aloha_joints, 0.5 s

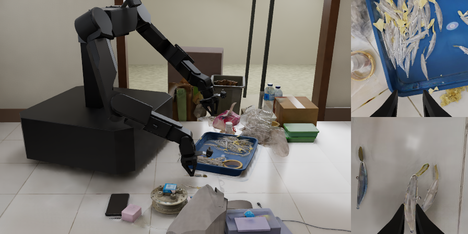R joints -28 19 53 -53 -43 -10 53, 442 -192 50, 16 4 -99, 27 -96 1, 12. L joints 27 -42 -60 90 51 28 -54, 419 260 177, 34 -2 -94, -24 -97 -6, 28. Camera 904 -1666 876, -32 88 -34, 94 34 0
[0.471, -0.737, -1.041, 1.578, 0.894, 0.486, -0.939, 0.28, -0.487, 0.334, 0.919, -0.931, -0.742, -0.180, 0.932, 0.12]

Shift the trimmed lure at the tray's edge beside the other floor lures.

[0.471, -0.737, -1.041, 1.578, 0.894, 0.486, -0.939, 0.30, -0.495, 0.229, 0.873, -0.711, -0.764, -0.204, 0.821, 0.00]
